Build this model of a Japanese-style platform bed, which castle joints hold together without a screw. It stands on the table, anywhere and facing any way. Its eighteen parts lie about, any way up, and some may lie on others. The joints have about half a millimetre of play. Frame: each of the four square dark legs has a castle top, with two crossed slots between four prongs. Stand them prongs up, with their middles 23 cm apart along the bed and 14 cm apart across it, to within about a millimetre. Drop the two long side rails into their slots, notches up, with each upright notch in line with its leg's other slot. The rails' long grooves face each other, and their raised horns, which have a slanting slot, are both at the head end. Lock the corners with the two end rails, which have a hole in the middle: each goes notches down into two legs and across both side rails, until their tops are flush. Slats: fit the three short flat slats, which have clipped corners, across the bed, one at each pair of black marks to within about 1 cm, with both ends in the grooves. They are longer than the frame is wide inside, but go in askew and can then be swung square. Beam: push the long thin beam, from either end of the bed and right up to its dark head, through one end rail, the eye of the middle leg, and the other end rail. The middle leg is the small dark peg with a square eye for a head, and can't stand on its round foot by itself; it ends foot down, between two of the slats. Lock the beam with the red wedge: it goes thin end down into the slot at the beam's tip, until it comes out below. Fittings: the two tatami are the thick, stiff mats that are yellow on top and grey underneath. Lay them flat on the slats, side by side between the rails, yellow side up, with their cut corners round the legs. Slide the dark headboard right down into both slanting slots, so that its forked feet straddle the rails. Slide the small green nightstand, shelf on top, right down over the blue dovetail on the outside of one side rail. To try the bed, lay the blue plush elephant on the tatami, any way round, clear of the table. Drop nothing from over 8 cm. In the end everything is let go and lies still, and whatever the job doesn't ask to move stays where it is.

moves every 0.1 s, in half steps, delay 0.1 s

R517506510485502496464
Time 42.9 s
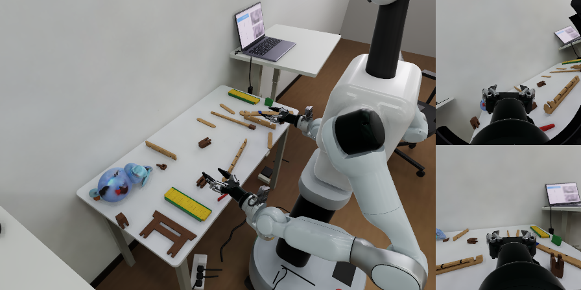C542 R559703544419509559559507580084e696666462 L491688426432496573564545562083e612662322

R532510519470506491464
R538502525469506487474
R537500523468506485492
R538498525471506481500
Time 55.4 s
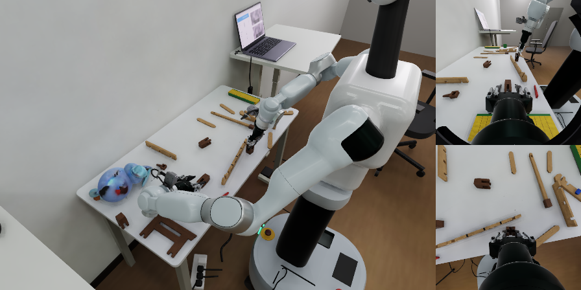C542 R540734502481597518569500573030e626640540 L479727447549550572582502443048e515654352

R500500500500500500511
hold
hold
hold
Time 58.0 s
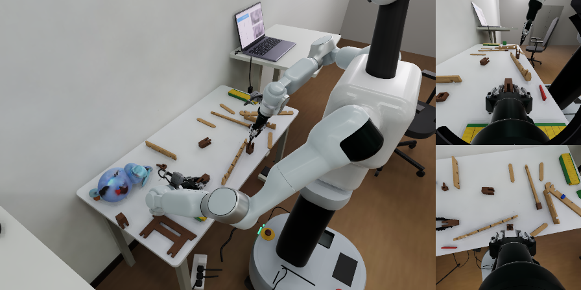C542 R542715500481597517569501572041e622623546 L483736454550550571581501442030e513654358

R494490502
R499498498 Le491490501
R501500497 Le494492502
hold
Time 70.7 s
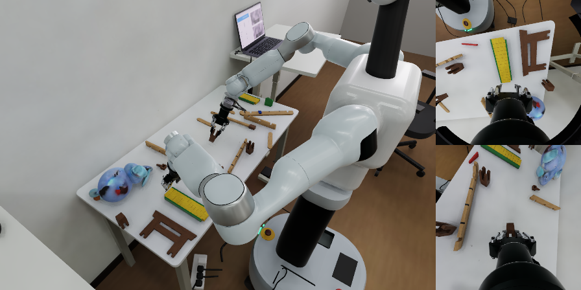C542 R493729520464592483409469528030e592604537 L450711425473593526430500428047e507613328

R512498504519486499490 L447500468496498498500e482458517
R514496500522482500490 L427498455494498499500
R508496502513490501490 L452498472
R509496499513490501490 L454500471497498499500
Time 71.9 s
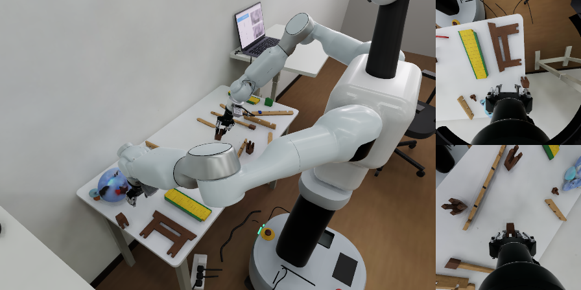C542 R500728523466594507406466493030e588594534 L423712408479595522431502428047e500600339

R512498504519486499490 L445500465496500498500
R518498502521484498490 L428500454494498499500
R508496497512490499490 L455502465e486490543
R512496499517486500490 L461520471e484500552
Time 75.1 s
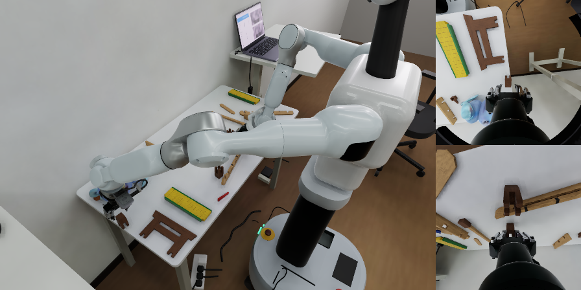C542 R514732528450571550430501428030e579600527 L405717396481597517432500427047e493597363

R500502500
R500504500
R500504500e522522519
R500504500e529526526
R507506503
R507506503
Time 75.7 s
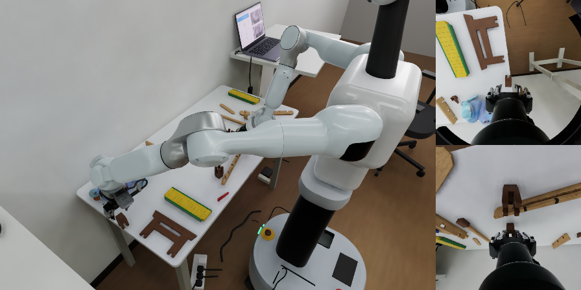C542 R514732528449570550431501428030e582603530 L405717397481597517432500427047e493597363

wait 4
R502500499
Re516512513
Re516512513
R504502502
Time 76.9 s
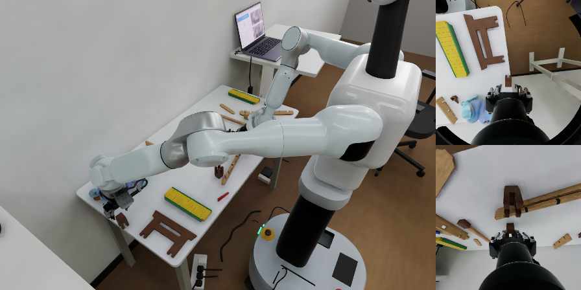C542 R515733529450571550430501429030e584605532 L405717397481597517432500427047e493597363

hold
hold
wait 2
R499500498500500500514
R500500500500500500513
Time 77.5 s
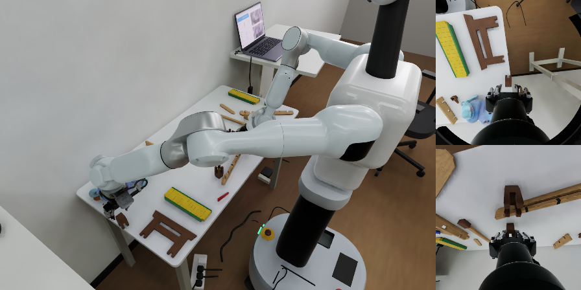C542 R515733529450571550430501429030e584605532 L405717397481597517432500427047e493597363

R500500500500500500511
hold
hold
hold
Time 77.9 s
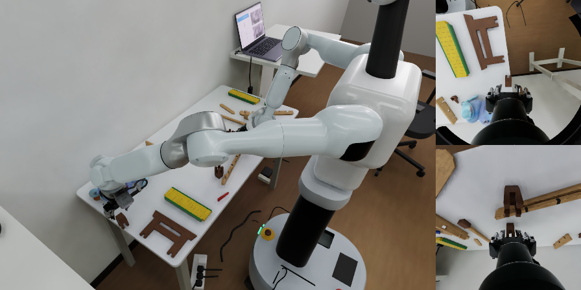C542 R515733529450571550430501429041e585605532 L405717397481597517432500427047e493598363

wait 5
R507486493 L497520502
R513470487 L493540504
R514458486e530488523 L498550504
R514456488e541496528 L496546501
R518462488 L496534501
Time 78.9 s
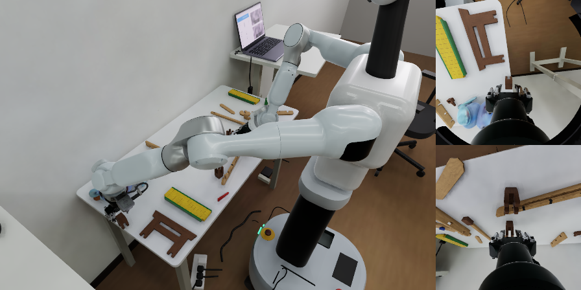C542 R516728526450571550431502428041e586603533 L404723398481597518432500427047e493603366

R520464487 L497526499
R513458487e534496523 L497512499
R508460487e541506525 L499504498e500502514
R512476492 L500500500e499498513
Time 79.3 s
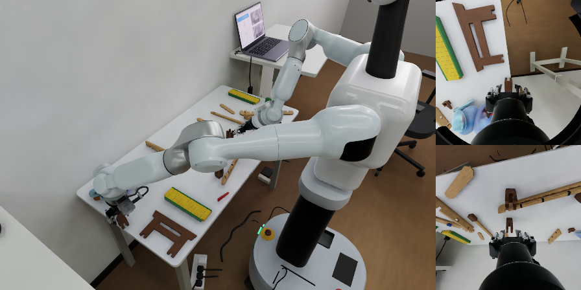C542 R520720523450570550431501428041e592601537 L403728398481596518432500427047e493608369

R508482497 L499502496497502499460
R501478502e533512517 L501502497500502500460
R498478501e539520519 L501502497498500501463
R504486502 L502502496500500500471
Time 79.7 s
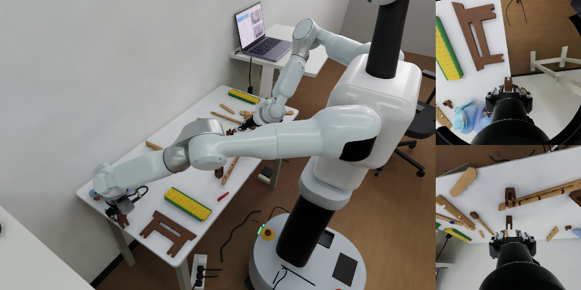C542 R520715522449570550431501428041e597602540 L403728398480596518432499427029e493608371

R506488501 L503502498499500498471
R501484502e527512511 L501502497499500498471
R499482503e531518513
R502492503
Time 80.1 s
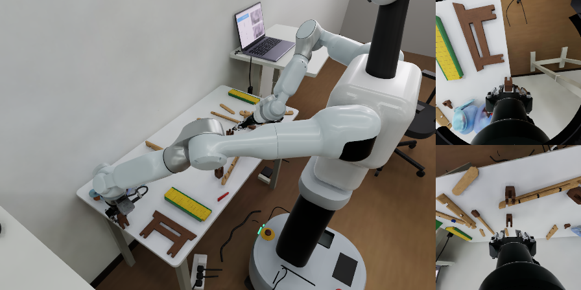C542 R521712522450571550431501428041e601604542 L403728398481597518432500427029e493608371

R504498502
hold
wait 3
R499490491497488509505 L508474504502500499490
R500482483496476519505 L517444510505500497490
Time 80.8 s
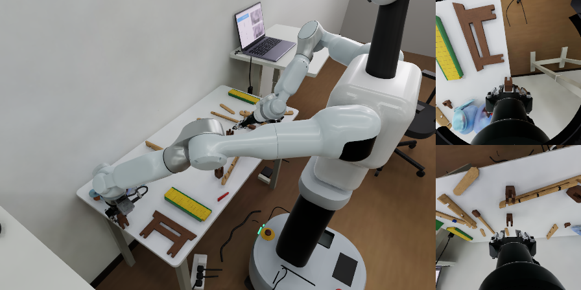C542 R520711521448570548432499427042e605606544 L404727398481597517432500427029e493607370

R513488494497484514500 L511446512
R513492498497488509500e568522519 L525464527511498491490
R502482492496482515500e578526520 L550476539515498483490
R513490494494484516500 L552472542518498481490
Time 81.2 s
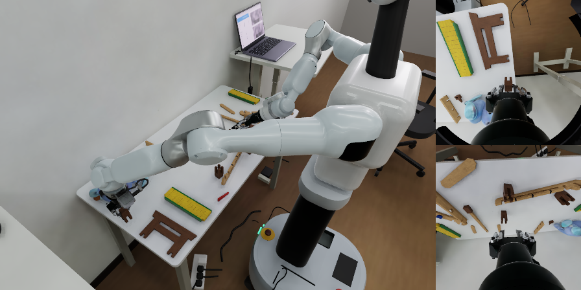C542 R519707518433564538444490418045e615606547 L408719401486596522433507427029e493599367

R514492496497484514500 L552470545519498482490
R512490492497482514500 L553472546519496482490e501474497
R509488492496482515500e575516507 L556472547518496481490e501476502
R509486496496484515500e580520504 L555476543517500482490
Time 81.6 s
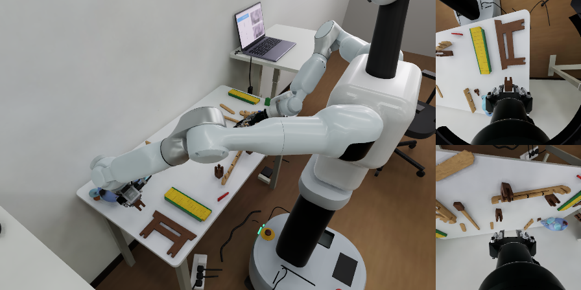C542 R520704514422556526458482411045e627608549 L419714410498594535437526427029e493595364

R512488497496484515500 L556474547519498482490
R511490495496484515500 L553474544519496482490
R509490496496484515500 L555472545518498481490e501486502
R509490496497482514500e557512495 L556472547520498479490e500486507
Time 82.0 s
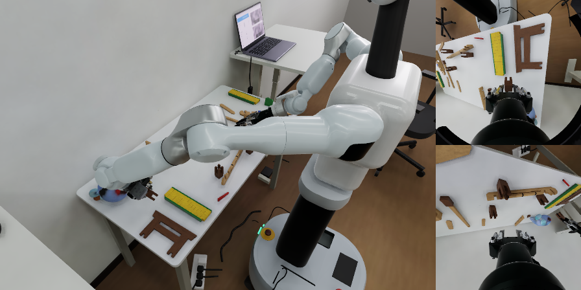C542 R520700511413548514472476407045e639610550 L429711417508589545441541430029e494592362

R509490499497482514500e556514494 L552476542517498482490
R508490502496484515500 L555476543517498482490
R507490500498484516500 L557472546519498482490
R505490497498484516500 L555472545519498482490
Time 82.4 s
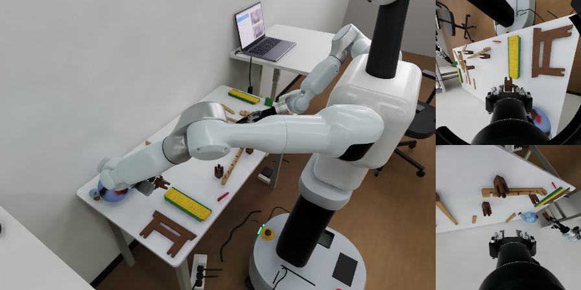C542 R520697508407538499488471405045e648611549 L440706426519581556449557435029e494590362

R507492493497482514500e532516493 L556472544520498479490e499492510
R507492493497482514500e532520493 L556472547520498479490e498490516
R506492498496484515500 L556478540517498482490
R507492496496482515500 L556476544518498483490
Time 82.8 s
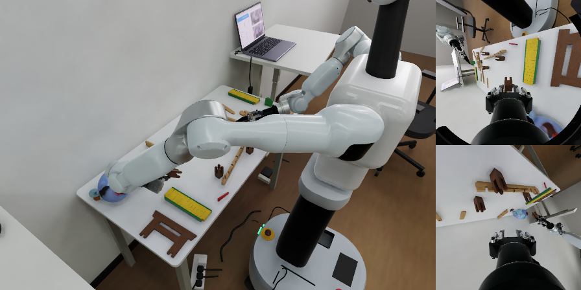C542 R521692505405525484508468406045e653613548 L453700436529567568461573444029e494590362

R504490495498482516500 L557472546519498482490
R501488494498482516500e510522493 L556472547520498479490e499498513
R501490490496480515500e510530493 L556474544520498479490e497500517
R504490492496482515500 L558480540517498482490
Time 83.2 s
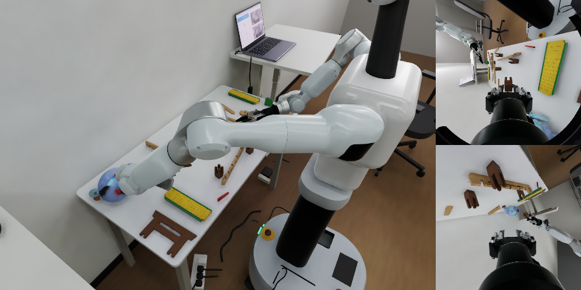C542 R521689502406513469525468409045e654616548 L463695445535553577472585455029e494590362

R506494494497484514500 L557476541517498482490
R501490487497482517500 L556472544518498481490
R498486487497480517500e493536493 L557472546520498479490
R498490487497480514500e496540491 L558474543520498479490e497512514
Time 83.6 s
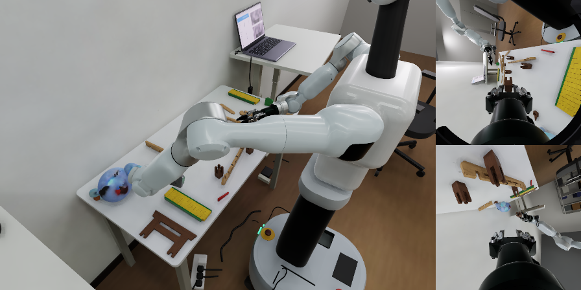C542 R522685499410501456541469414045e653620547 L475690453540539583484592465029e494592363

R499490488496482515500 L556476544518498481490e497512514
R503492486496482515500 L558478543518498481490
R500488486497480517500 L558474543519498482490
R497486485497480517500e483548485 L559474545518498481490
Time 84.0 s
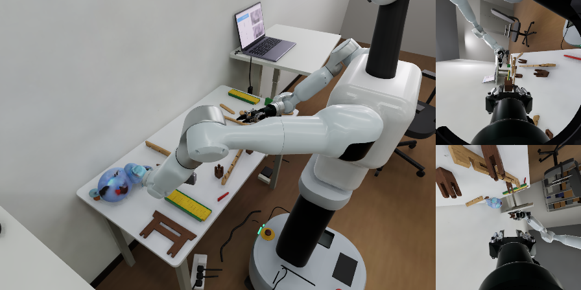C542 R523682496418490444556473422045e651627545 L485686461542522588498597477029e493595365

R493488486497480517500e483556482 L558470547520498479490
R496490486494482516500 L559474545520498479490
R489492476496486512500 L558474543518498481490
R479486468497490509500 L556474544518498481490e501540497
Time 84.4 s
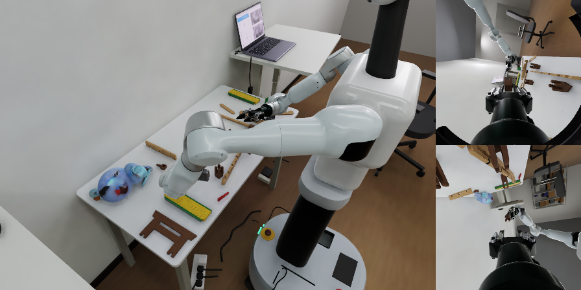C542 R523679494427481434569478431045e647634543 L495681469542506590510599489029e493599366

R478482467498490508500e486538483 L551474540518498483490e503542493
R483486478499494506500e498538482 L534482525512498489490
R491494494 L525486519511498491490
R499504496 L522484522511500491490
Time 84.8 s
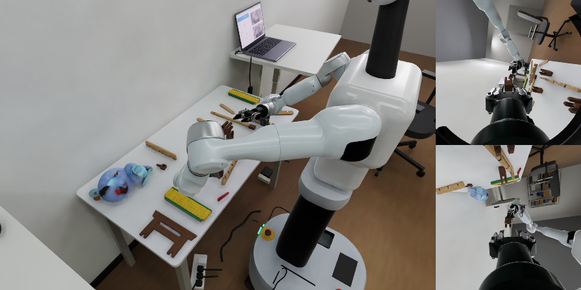C542 R520676489433476430574481435045e644640541 L505677476541491591521598500029e493607366

L526488521508500490490
Re511522488 L518488517507500493490e504524488
Re513526484 L516490513507500496490e505526482
L509490511505498497490
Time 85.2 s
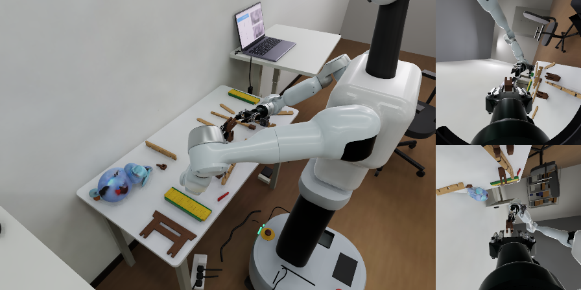C542 R519676488433477430574481435045e645642540 L509676480541485590526597504029e493610367

R503506498 L509492511504498495490
R500502500 L508492509504498495490
Re510522486 L511492509505500497490
Re513524484 L508490509e504516492
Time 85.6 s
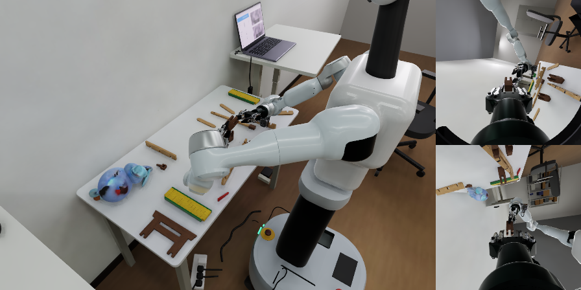C542 R520676488433476430574481435045e646643539 L511675481539482590528596507029e494613366

L504494507e503514491
L498496501
hold
hold
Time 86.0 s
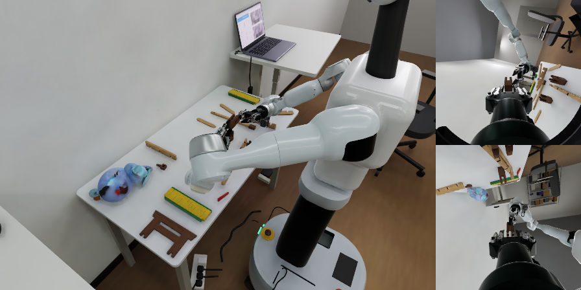C542 R520676488433476430574481435045e647646537 L512674482539480590529595508029e494615365

hold
hold
hold
hold
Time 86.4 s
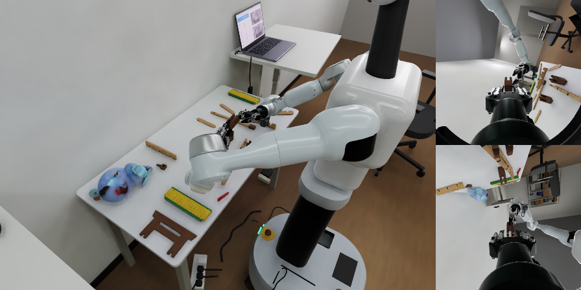C542 R520676488433476430574481435045e647646537 L512674482539480590529595508029e494615365

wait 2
R489496488497498502500
R480492477495498503500
R477492477495498503500
R481492482e494524484
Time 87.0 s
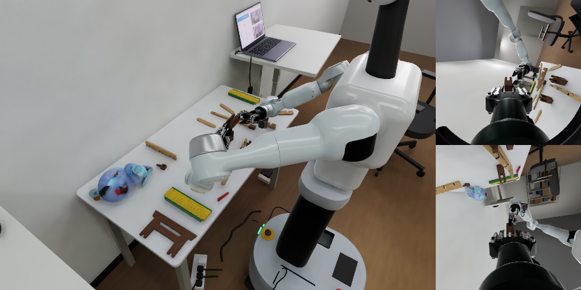C542 R518676486433474430575481436045e645648536 L512674482539480590529595508029e494615365

R484492487e499524484
R487490487
R490494485
R492494488
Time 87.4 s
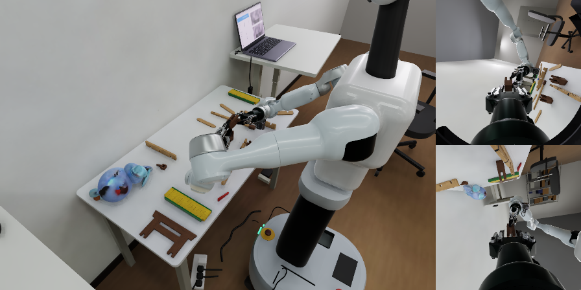C542 R515675483434473430575481437045e644651534 L512674482539480590529595508029e494615365

R491494489
R491492489e501516487
R491492489e503518486
R496494493
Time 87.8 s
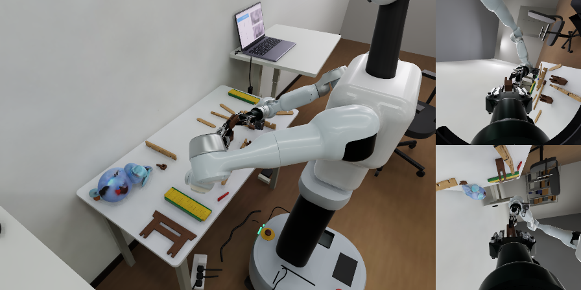C542 R513674481434474430575481437045e644653533 L512674482539480590529595508029e494615365

R498498494
R499498498500500500460
R499496498500500500460
R499496498500500500466
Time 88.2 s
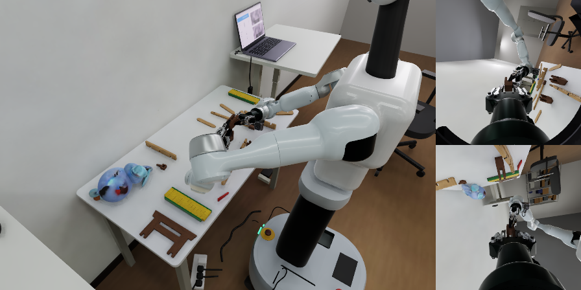C542 R513674481434473430575480437032e644654532 L512674482539480590529595508029e494615365

R500498500500500500471
R500498500500500500471
R500498500500500500471
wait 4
L500500500500500500515
L500500500502500499515
L500500500500500500513
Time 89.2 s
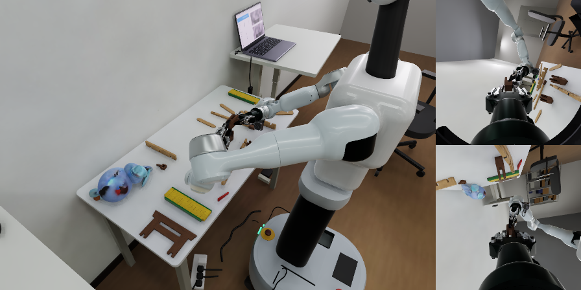C542 R512673481434473430575480437030e644654532 L512674482539480590529595509034e494615365

hold
hold
hold
hold
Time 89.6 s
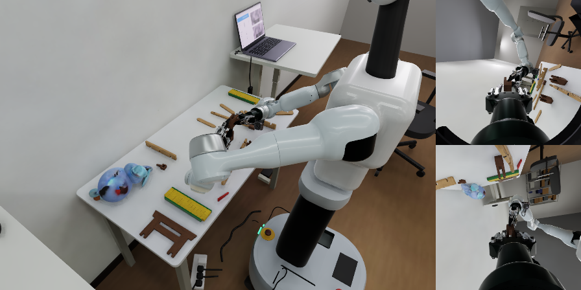C542 R512673480434473430575480437030e644654532 L512674482539480590529595508043e494615365

L493502486
L488506475
L490508478
L492508481e505510479
L492506481e506512477
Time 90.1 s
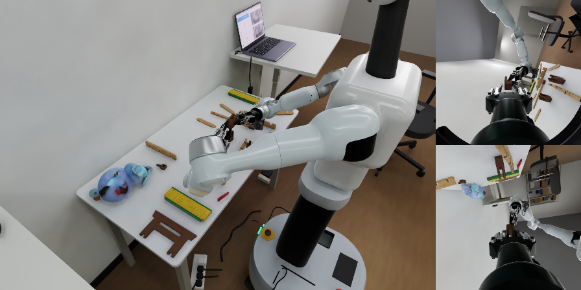C542 R512673481434473430575480437030e644654532 L511674479539480590529595509043e495615363

L488508482
L490506485
L493504486
L493504486
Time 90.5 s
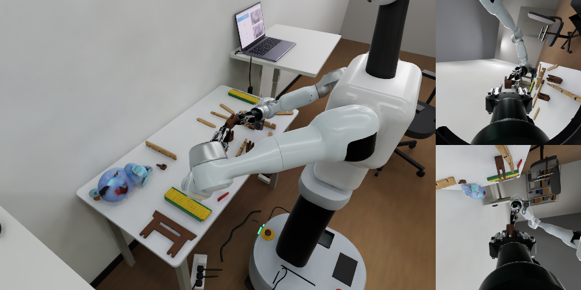C542 R512673481434473430575480437030e644654532 L509675475539480590529595509043e495616359

L493506486
L494506487e505510482
L497506492e504510485
L498502497
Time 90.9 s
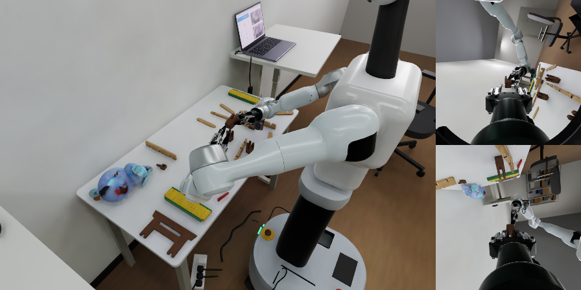C542 R512673481434473430575480437030e644654532 L508676473539480590529595509043e496617357

hold
hold
R487518502510500493490 L490504471
R473536503522500485490 L481506443
R472530505523500487490 L475510445
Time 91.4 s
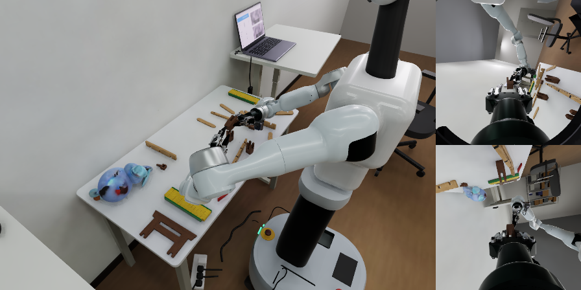C542 R511677480433479429574480436030e643653533 L508675469539479590529595509043e497617355

R473524506521498488490 L479508444e514506457
R472530502522496485490 L481502436e517506450
R471528503523498487490 L475502435
R463532503526498485490 L486500468
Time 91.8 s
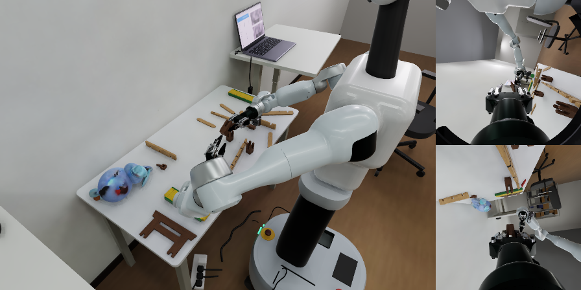C542 R506684482432498426573482434030e639649536 L504676457539480590529595509043e499617347

R460542501530498480490 L494500492
R453540502533496480490
R455540501533496480490
R451542502533496480490
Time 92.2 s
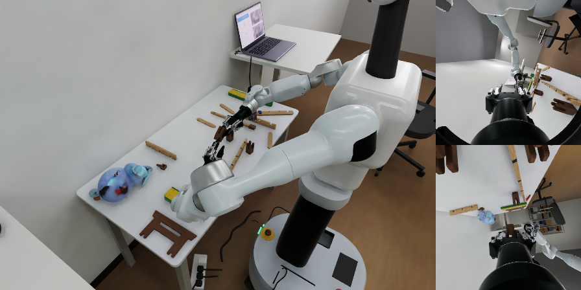C542 R499695483435524428571485431030e632645538 L502676454539480590529595509043e500617344

R451542499533496480490
R450540500534496482490 Le504508492
R450540497534496482490 Le506510491
R450542497534496479490
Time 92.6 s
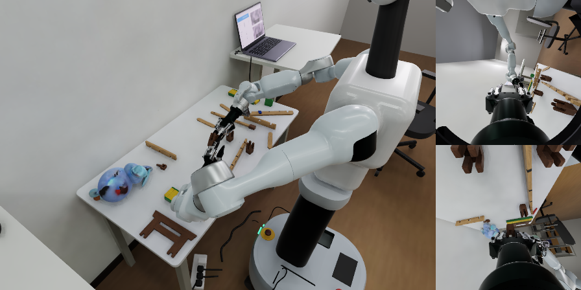C542 R491706484442550435570490430030e620641538 L502676454539480590529595509043e500617344

R449542496533496480490
R447540497533496480490
R449542496533496480490
R449538493533494480490
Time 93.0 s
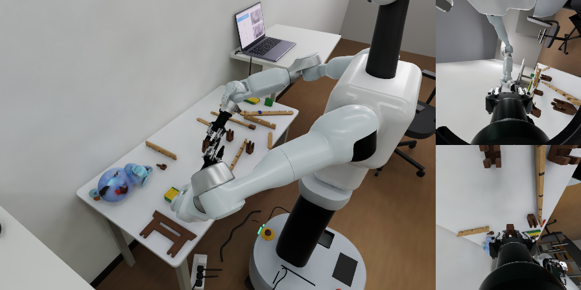C542 R483718486454572449570495429030e605637535 L502676454539480590529595509043e500617343

R456534491529494483490
R463522488521496488490
R476522490511498495490
R487524495505498497490
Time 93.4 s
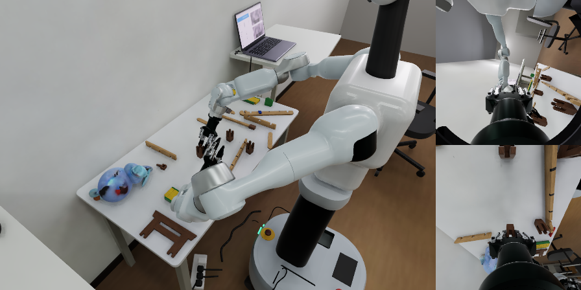C542 R477725486463585462571499430030e590634528 L502676454539480590529595509043e500618343

R493526497505498497490
R495522496
R494516494
R496516498503500498490
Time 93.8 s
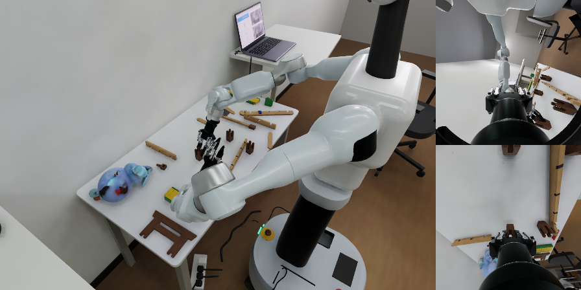C542 R475729486465586463572500430030e586635525 L502676454539480590529595509043e500618343

R496516498
R494514494
R496514498503498498490e486492493
R499508498e491490497
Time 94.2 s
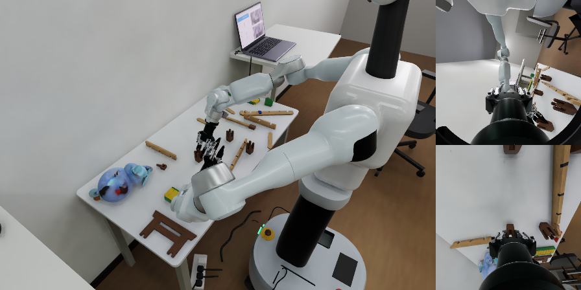C542 R475732486466587465572500430030e585635523 L502676454539480590529595509043e500618343

R496498498
R494496499
R497498499
R496498498
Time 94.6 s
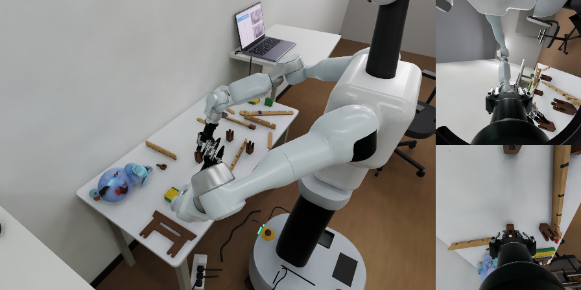C542 R475733486467588465572500431030e583634522 L502676454539480590529595509043e500618343

R497498499
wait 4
R499502498
R501504497
R501506497
R502506499
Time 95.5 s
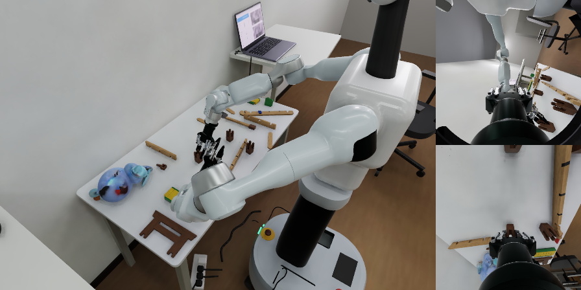C542 R474733486467588466572500431030e583634522 L502676454539480590529595509043e500618343

R502504499
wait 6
R499500503
hold
hold
hold
